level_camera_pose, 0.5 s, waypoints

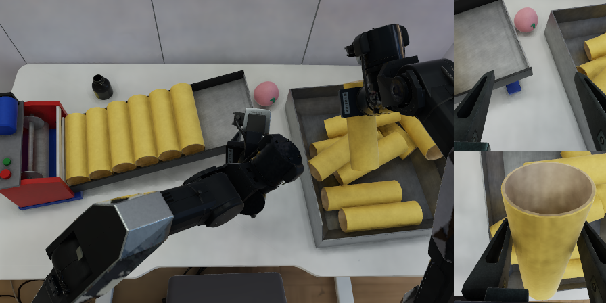R 266 609 428, 8 86 50, 99 -14 7, 54. L 72 646 370, 18 50 85, 98 -9 -15, 77. Camera 863, 1 88 47, 100 -1 0
R567652357508586550599486507054 L518661342518550585598491485077

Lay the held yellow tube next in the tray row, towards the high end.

R553652360494588547600508497042 L529657338531543585595490470078
